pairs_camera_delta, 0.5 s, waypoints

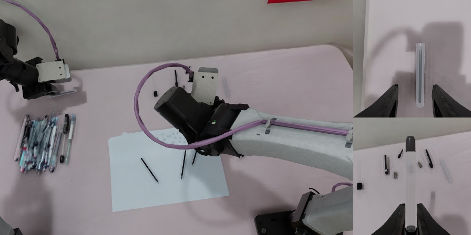R 57 -49 658, 6 -45 89, 100 8 -3, 11. L -358 -90 770, 26 18 95, 26 94 -24, 33. Camera 709, 2 -43 -90

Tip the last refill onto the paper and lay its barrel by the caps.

R: position x=+99 y=-75 z=+102 rotation rx=-31.4 ry=-6.0 rz=-15.0 grip=-11 | L: position x=+11 y=+12 z=+24 rotation rx=-5.3 ry=+0.8 rz=-0.7 grip=+1
